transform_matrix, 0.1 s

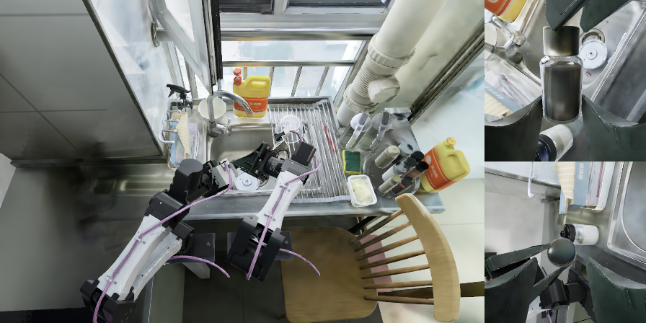R 211 -69 200, 57 78 -26, 14 -40 -91, 60. L 191 13 168, 65 -57 -51, -76 -50 -42, 44. Camera -193 -47 962, 48 -3 -88, -3 -100 2
right matrix: 0.808 0.135 0.574 0.211 -0.484 -0.403 0.777 -0.069 0.336 -0.905 -0.260 0.200; gripper: 0.060
left matrix: 0.015 -0.761 0.649 0.191 -0.659 -0.496 -0.566 0.013 0.752 -0.419 -0.508 0.168; gripper: 0.044

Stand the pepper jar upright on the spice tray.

right matrix: 0.814 0.070 0.577 0.213 -0.509 -0.393 0.766 -0.061 0.280 -0.917 -0.284 0.196
left matrix: 0.014 -0.761 0.648 0.191 -0.659 -0.495 -0.567 0.013 0.752 -0.419 -0.509 0.168; gripper: 0.000
